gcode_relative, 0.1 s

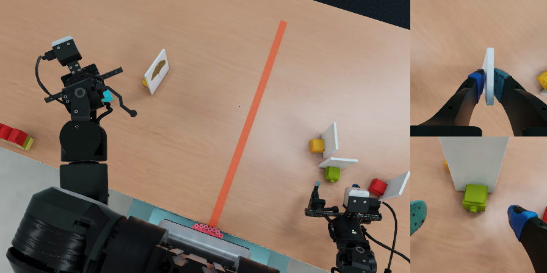R 272 -252 53, 84 24 -49, 27 -96 -1, 81. L 296 376 158, 43 47 -77, 71 -70 -3, 5. Camera 48 -2 915, 26 9 -96, 34 -94 0

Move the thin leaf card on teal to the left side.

T1 G91 G1 X-0.4 Y0.1 Z0.1 A0.0 B0.0 C0.0 S82.2
T2 G91 G1 X7.0 Y0.3 Z-0.5 A0.1 B0.3 C-0.9 S0.0
